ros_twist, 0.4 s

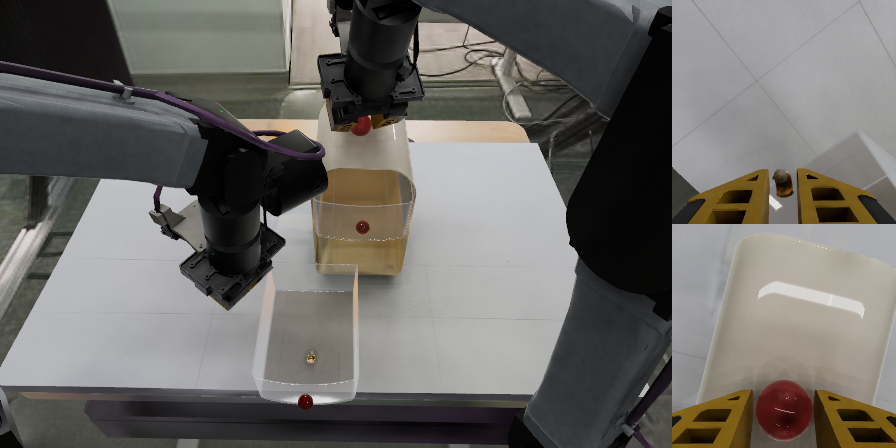R 353 -86 230, 41 8 -91, 21 -98 1, 27. L 213 64 74, 12 13 -98, 81 -59 2, 10. Camera -127 -63 559, 68 1 -73, 2 -100 0

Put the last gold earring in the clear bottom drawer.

right_twist: {linear: {x: 0.000, y: 0.000, z: 0.000}, angular: {x: 0.00, y: 0.00, z: 0.00}}
right_gripper: {position: 0.000}
left_twist: {linear: {x: -0.033, y: -0.182, z: -0.033}, angular: {x: -0.02, y: 0.02, z: -0.58}}
left_gripper: {position: 0.000}
